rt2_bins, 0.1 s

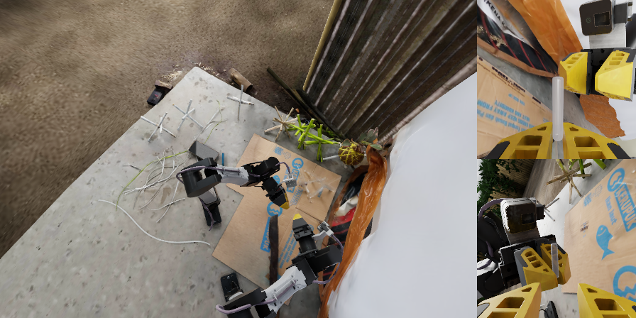R 333 7 199, 14 96 -24, 38 -28 -88, 25. L 310 70 175, 34 -93 -15, -40 -28 87, 6. Camera 59 -73 1137, 12 38 -92, 96 -29 0

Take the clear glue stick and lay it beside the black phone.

0 127 122 130 128 128 123 185 126 136 127 131 129 137 255
